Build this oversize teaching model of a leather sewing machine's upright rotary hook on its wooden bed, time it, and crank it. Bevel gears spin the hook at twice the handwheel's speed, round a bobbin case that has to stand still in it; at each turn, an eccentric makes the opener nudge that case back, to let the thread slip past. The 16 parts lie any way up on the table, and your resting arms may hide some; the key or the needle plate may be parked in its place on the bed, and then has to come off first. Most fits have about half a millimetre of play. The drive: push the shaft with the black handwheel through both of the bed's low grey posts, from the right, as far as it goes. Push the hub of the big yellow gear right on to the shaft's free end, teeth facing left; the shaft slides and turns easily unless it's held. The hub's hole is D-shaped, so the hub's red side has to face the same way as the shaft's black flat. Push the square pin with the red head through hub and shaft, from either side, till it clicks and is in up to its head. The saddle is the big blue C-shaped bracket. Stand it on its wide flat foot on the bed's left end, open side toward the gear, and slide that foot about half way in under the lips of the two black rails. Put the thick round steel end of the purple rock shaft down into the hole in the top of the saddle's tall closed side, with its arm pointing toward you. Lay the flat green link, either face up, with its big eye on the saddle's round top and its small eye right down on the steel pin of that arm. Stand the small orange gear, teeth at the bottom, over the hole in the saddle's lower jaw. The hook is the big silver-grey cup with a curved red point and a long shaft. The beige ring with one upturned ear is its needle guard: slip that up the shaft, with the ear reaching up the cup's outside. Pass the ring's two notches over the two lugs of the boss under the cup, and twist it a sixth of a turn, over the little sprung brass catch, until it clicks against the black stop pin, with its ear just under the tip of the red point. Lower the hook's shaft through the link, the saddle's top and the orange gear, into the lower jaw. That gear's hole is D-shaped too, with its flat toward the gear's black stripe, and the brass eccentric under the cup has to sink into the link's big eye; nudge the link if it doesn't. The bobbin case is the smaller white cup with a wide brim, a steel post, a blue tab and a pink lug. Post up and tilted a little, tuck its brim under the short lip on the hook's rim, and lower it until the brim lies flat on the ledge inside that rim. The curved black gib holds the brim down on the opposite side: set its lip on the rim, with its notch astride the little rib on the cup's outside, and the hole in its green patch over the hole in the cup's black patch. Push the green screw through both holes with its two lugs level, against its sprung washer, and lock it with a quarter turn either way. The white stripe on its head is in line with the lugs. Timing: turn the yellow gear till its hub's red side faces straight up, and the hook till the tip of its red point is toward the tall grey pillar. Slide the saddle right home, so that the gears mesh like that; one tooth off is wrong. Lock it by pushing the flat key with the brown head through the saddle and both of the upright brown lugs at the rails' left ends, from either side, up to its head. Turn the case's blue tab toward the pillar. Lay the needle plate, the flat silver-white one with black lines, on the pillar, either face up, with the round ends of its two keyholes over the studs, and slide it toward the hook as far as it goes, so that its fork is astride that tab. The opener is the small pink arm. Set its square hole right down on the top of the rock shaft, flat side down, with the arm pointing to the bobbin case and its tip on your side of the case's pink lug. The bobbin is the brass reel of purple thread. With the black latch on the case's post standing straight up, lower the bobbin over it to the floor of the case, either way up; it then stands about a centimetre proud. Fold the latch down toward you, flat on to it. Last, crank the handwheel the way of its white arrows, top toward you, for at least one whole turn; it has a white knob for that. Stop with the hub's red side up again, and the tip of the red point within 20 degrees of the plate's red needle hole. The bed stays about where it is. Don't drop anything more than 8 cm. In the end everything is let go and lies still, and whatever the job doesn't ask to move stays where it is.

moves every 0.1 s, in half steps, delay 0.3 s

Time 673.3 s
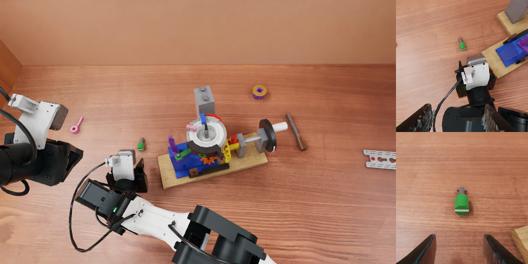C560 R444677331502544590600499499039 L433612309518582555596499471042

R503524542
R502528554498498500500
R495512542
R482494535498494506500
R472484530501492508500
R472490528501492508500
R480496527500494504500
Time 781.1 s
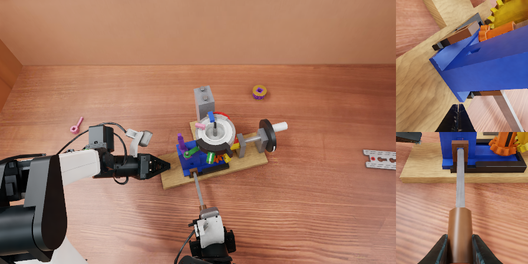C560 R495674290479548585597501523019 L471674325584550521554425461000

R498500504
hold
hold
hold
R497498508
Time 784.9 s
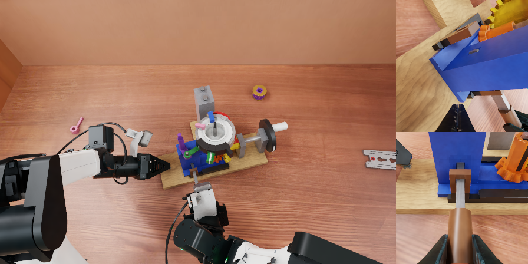C560 R491674305479548585597500524019 L471674325584550521554425461000

R495496520
R495496518
R495496518
R495496520
R495496520502502502500
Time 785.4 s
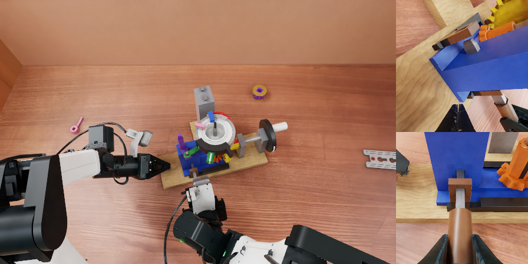C560 R490674309479548585597500524019 L471674325584550521554425461000

R495496520
R495496518
R497496518
R497496512
R499496508
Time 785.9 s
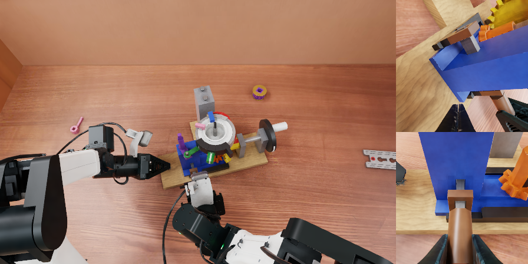C560 R489674312479548585597500523019 L471674325584550521554425461000

R498496504
R498496504
R500496504
R500496504
R500496502
R500496502
R500496502
R500496502
R500496502
R500496502
R500496502
R500496502
R500496502
R500496502
R500496502
R500496502
R500496502
R500496502
R500496502
R500496502
R500496502
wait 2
R498500496500498500490
R495504492498496500490
R495506492
R495504492
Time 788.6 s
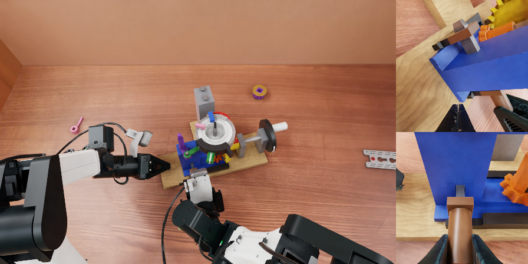C560 R489674313479548585597500524019 L471674325584550521554425461000

R495504492
R495504492
R495504492
R495504492
R495504492
R495504492
R496504494
R496504494
R498504494
R498504494
R498504494
R500502498500500500490
R502500502
R502500504500502500515
R502500502500500500515
R502500502500500500511
R504502500
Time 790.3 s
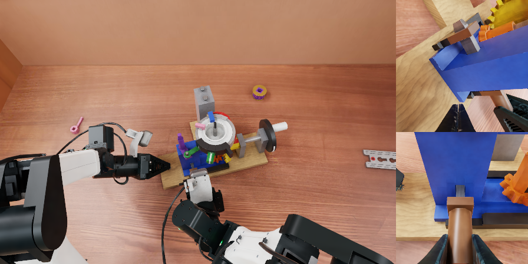C560 R489674313479548585597500524022 L471674325584550521554425461000

R504504500
R504504500
R504504500
R504504500
R504504500
R504504500
R504504500
R504504500
R502504500
R502504498
R502504498
R502504498
R502504498
R502504498
R502504498
R502504498
R502502498
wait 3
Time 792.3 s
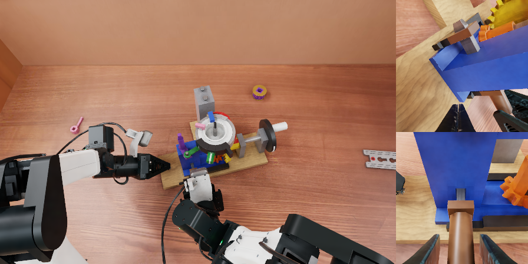C560 R489674314479547586597501523033 L471674325584550521554425461000

R504488474
R509474447
R509472453
R519470449502504504500
R536478443500510500500
R563486460496520500500
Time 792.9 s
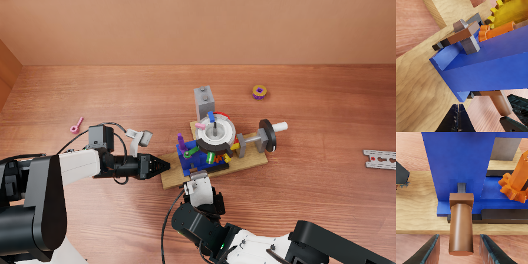C560 R489670309477548585597501526033 L471674325584550521554425461000

R580490491496532506500
R577498507498534506500
R585508516496538506506
R591510518496540504506
R587508518496538504500
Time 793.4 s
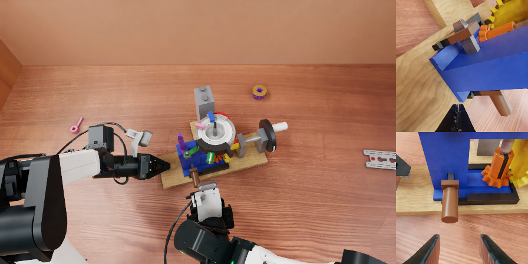C560 R498667303485551585599501517033 L471674325584550521554425461000

R587508518496538506500
R591508518496540506500
R585510514498536504500
R585510514498538504508
R591512514496540504508
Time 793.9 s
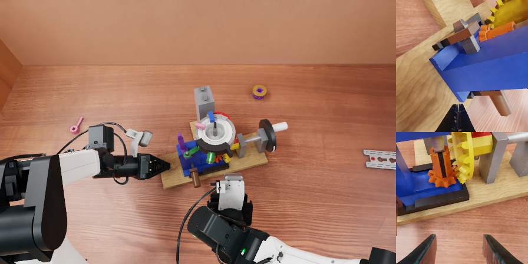C560 R513667307504555583600502494038 L471674325584550521554425461000

R583508513498536504500
R581504513498536504500
R585506514498538504500
R577506513498534504500
R575504515500536504508
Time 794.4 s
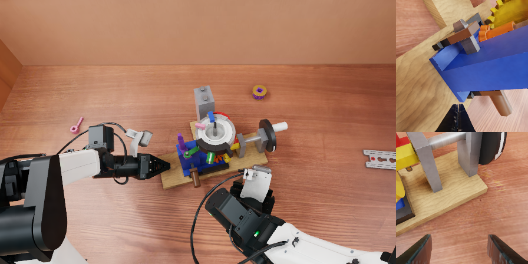C560 R529669311521559578596504471046 L471674325584550521554425461000

R577504517498536504508
R567502518500532506500
R566500522500534506500
R568500524500536506500
R560502522500532506500
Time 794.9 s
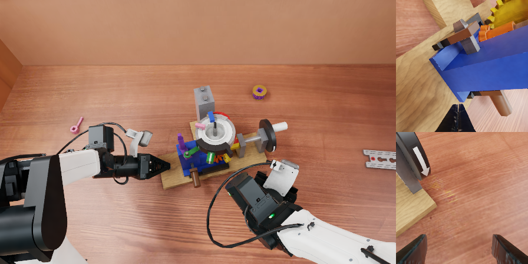C560 R546670314539562568586503449053 L471674325584550521554425461000

R564508522498532504507
R571514519496534504507
R563512518496532504500
R565512518496532502505
R570514521496536504500
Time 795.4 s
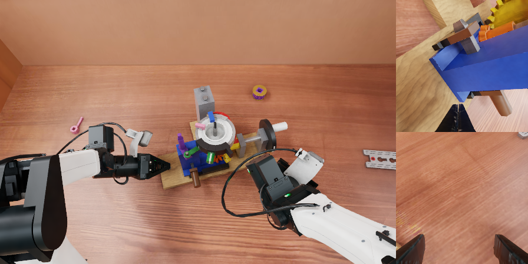C560 R561669318551564557572505431060 L471674325584550521554425461000

R563514520496532502500
R565514520498532502500
R569514519498534502500
R563514518498532502500
R565514518498534502507
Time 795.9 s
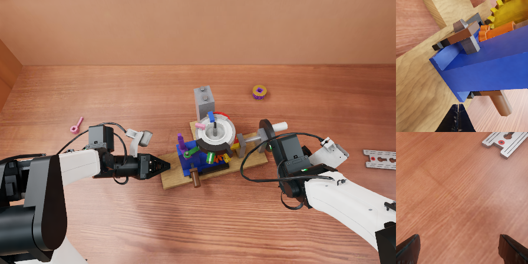C560 R576670322562567542553505415065 L471674325584550521554425461000

R571514519498536504507
R563514518498532502500
R567516518498534502500
R569518519498536502500
R563518518500532502500
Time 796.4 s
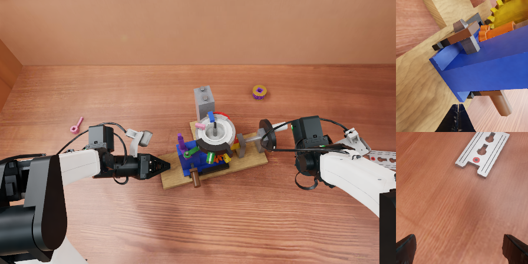C560 R590671326567569527534504406071 L471674325584550521554425461000

R565516516500534502508
R563516514498532500508
R563518518500532500500
R541518511500524500500
R533518508500520500500
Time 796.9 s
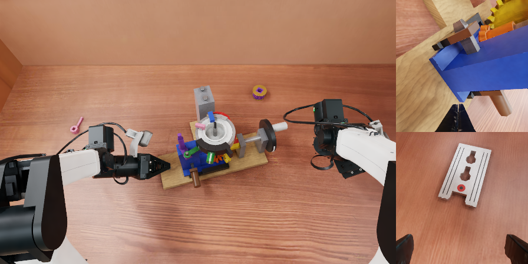C560 R603671329570571511513503401079 L471674325584550521554425461000

R531518508498518498500
R535518508498518498500
R530520506498516498500
R526520504498514498500
R522518505498512498500
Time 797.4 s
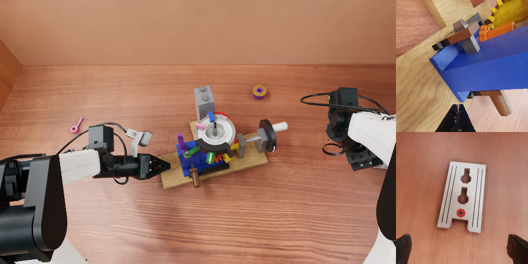C560 R611671331570571502500503400079 L471674325584550521554425461000

R522520503496512498500
R522520503496512498500
R522520503496512498500
R514520501498510498500
R510520501498506498500
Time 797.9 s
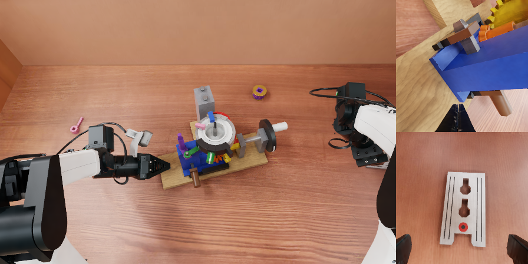C560 R615671332570572497493503400079 L471674325584550521554425461000

R506520500
R504520498
R504520500
R504520500
R506520498
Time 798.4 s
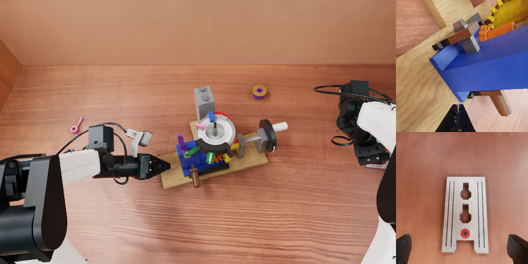C560 R617671333569572496490504401079 L471674325584550521554425461000

R504520498
R504520498
R506520498
R506520498496504498500
R504520498
R504520498
R504520498
R504520500
R504520500
R504518498
R504512498
R504510498
R504510498
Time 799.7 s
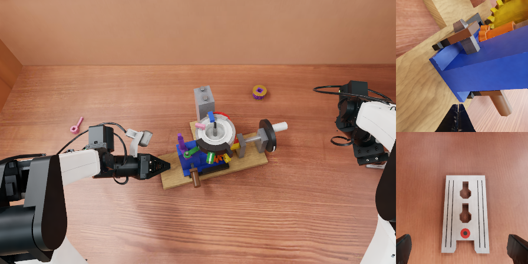C560 R617673333569572495489503401079 L471674325584550521554425461000

R504510498
R504510498
R504512498
R504510500
R504506500
R504502500
R504500500
R504500500
R522520497
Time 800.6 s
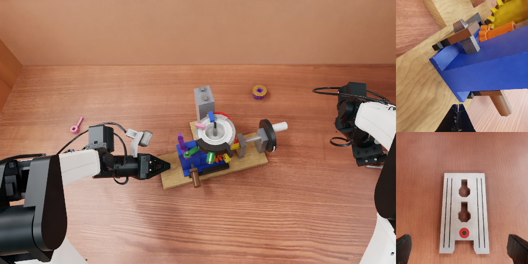C560 R617674333569572494489502401079 L471674325584550521554425461000

R536536494496500496500
R541548487492500499500
R527542480488498499500
R519538481488496499500
R515534483490494499500
R517538481488494501500
R516538477486496501500
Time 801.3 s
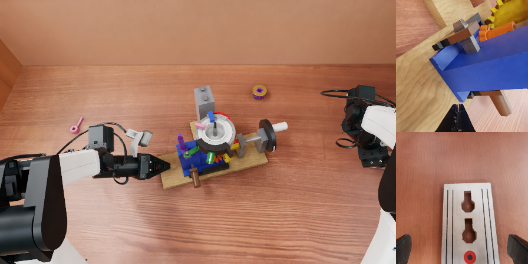C560 R623678333570571494487505401079 L471674325584550521554425461000

R513536477488496501500
R509534481490496501500
R507532482490496501500
R507532482490496501500
R507532480490496503500
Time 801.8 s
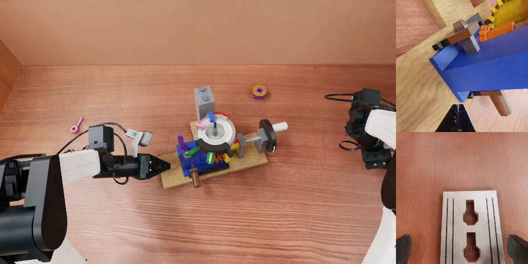C560 R627682333570571494487504401079 L471674325584550521554425461000

R503528480490496503500
R499526480490498503500
R495524482490496503500
R495524484490496503500
R495522484490496503500
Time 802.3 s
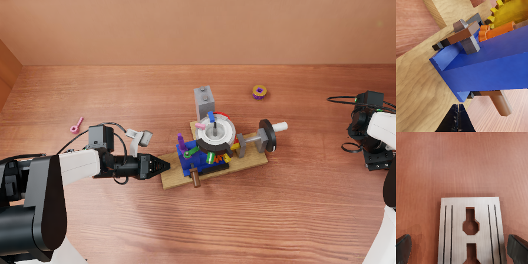C560 R629683332570571494487504401079 L471674325584550521554425461000

R495522484492498503500
R495520484492498503500
R495520486492498503500
R495520486492498503500
R495520486492498503500
R495518486492498503500
R495518486494498502500
R495516486494498500500
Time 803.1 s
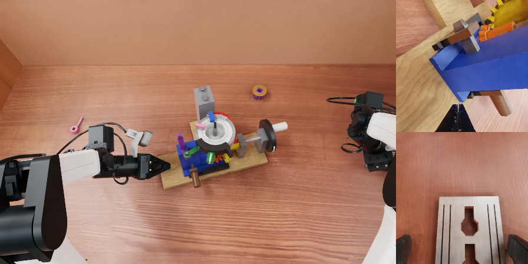C560 R629684332570571493488503401079 L471674325584550521554425461000

R495514486494498500500
R495514488494498500500
R495512490494498500500
R495512490
R497512490
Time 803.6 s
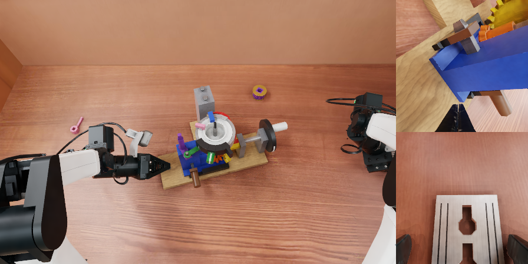C560 R629685332570571493488502401079 L471674325584550521554425461000

R495512490
R495512490
R495512490
R495512490
R495512490
R497510490
R498508494
R498506496
R498506496
R498504496
R498504498
R498506498
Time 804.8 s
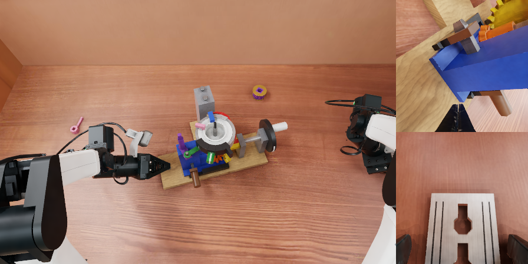C560 R628685330570571491488500401079 L471674325584550521554425461000

R498504498
R498504498
R498504498
R498506498
R498504498
R498504498
R498504498
R498504498
R498504498
R500504496
R500504496
R498504498
R498504498
R498504498
R498504498
R498504498
R498504498
R496504500
R496504500
R498504500
R498504498
R498504500
R498504500
R498504500
R498504500
R498504500
R498504500
R498504500
R498504500
R498504500
R498504500
R498504500
R498504500
R498504500
R498504500
R498504500
R498504500
R498504500
R498504500
R498504500
R498504500500500502460
R498504500500500502460
R496504500500500502460
R496504500500500504460
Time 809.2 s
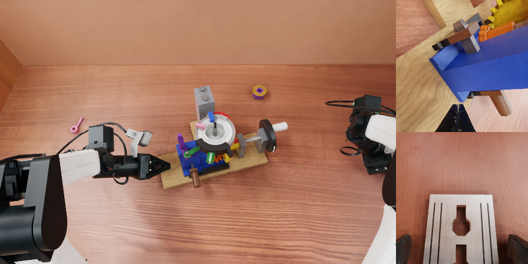C560 R629685330571570491488500401058 L471674325584550521554425461000

R498504500500500504460
R498504500500500502460
R496504500
R496504500
R498504500
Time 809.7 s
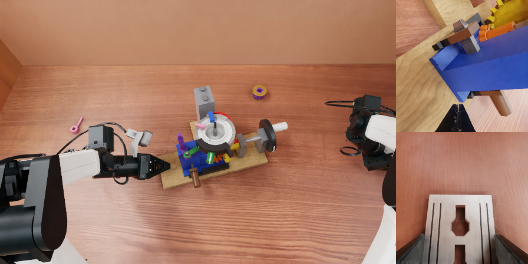C560 R629685330571570491488499401056 L471674325584550521554425461000

R498504500
R498504500
R498504500
R498504500
R498504500
R496504500
R496504500
R498504500
R498504498
R498504500
R498504500
R498504500
R498504500
R498504500
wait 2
R492474501500498502490
R486444503500496502490
R465430512502486504490
R444420528506476504490
R438416536512474501490
R434406536512470497490
R440398536514470495490
R438394536514468493490
R436392536514466493490
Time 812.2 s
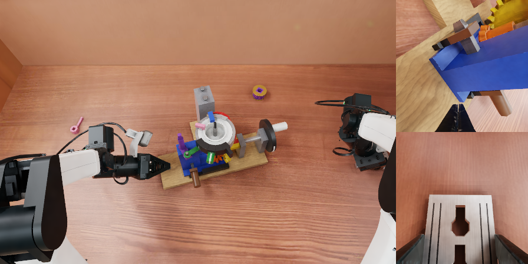C560 R617683331565576496501494400056 L471674325584550521554425461000

R434394534512466493490
R436396532512466493490
R434396532513466491490
R434396530513466491490
R436396528514468493490
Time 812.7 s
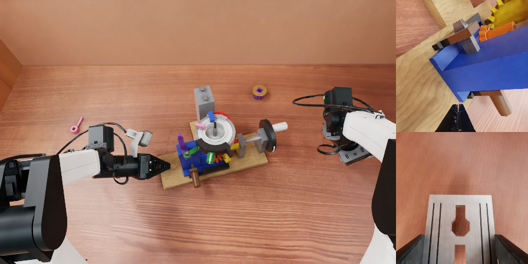C560 R601675336560579511524496403056 L471674325584550521554425461000

R436396528514468493490
R434394530516468493490
R434394534518468493490
R432388539522466495490
R433382543524466494490
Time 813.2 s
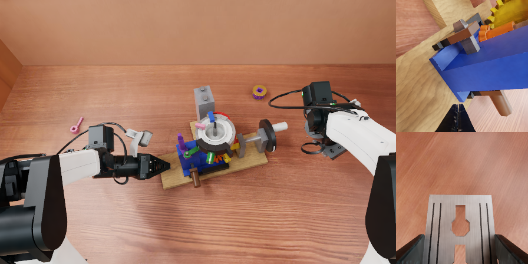C560 R585668339554581522545494411056 L471674325584550521554425461000

R435378544524468494490
R433374547524466494490
R431372547526466496490
R433374543526468496490
R429372543526466498490
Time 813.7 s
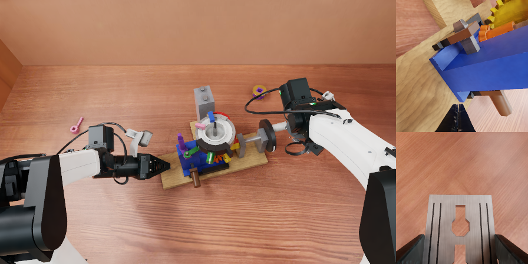C560 R569663342546582533564495424056 L471674325584550521554425461000

R425372543526466498490
R419370545528464502490
R407370546530462504490
R402376541526458504490
R422378537526464502490
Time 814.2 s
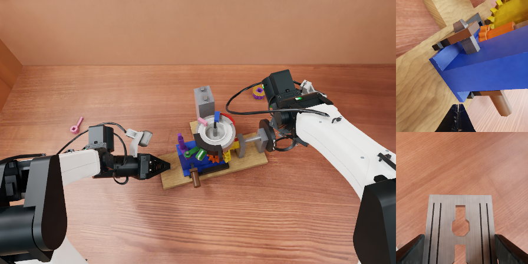C560 R557655347540581542578494438056 L471674325584550521554425461000

R430378537526466500490
R428384535524466498490
R430390531524468498490
R426400533522466499490
R424412531520464497490
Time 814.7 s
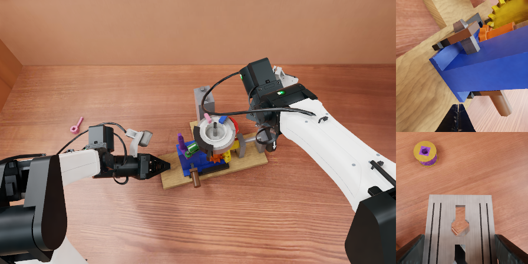C560 R539646351523581554592500461056 L471674325584550521554425461000

R430418531520468497490
R428420529520466497490
R424418531522464499490
R430420529522468499490
R424418531524466498490
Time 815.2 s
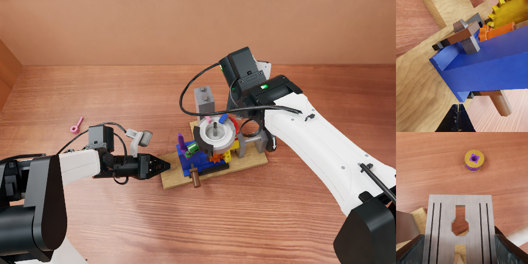C560 R523640355509579560598502483056 L471674325584550521554425461000

R420418533526464500490
R428418531526468500490
R436424526524470500490
R442428526524474500490
R442430526524476502490
